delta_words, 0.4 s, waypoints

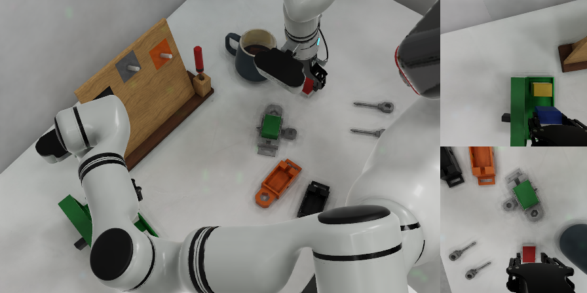R 178 1030 750, 17 97 19, -75 1 66, 45. L -175 1000 435, 1 100 -2, 77 1 63, 48. Camera 1079, 0 87 50, 100 0 0

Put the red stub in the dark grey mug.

R right 5 down 33 away 7 tipaway 1 open 1 L right 0 close 12
